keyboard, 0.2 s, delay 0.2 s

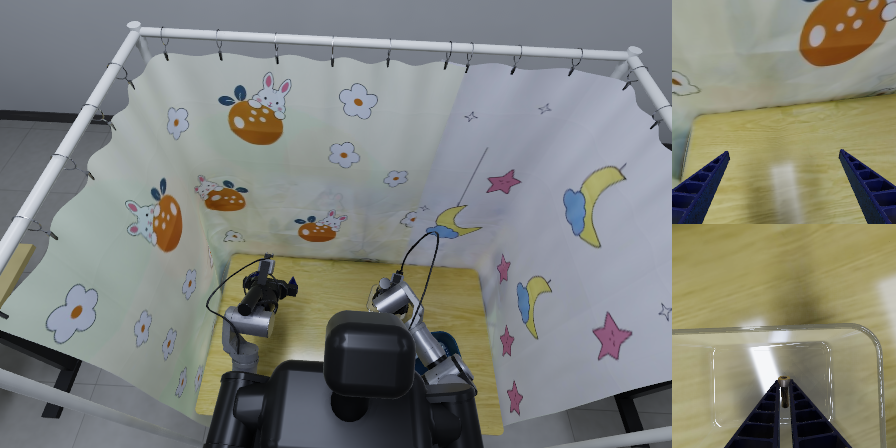R 240 1363 555, 12 92 37, 95 0 -31, 11. L -161 1145 567, 15 58 80, 99 -1 -17, 103. Camera 1386, 2 83 56, 100 -3 0

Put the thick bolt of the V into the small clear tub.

R> a1 f1 z15
